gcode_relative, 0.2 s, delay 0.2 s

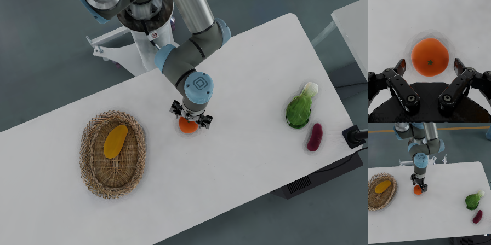R 477 213 48, 16 -6 -98, -37 -93 0, 88. Camera 633 205 1073, -15 -1 -99, -6 100 0

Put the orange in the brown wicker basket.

G91 G1 X1.7 Y-0.5 Z-9.0 A0.0 B0.0 C0.0 S87.8
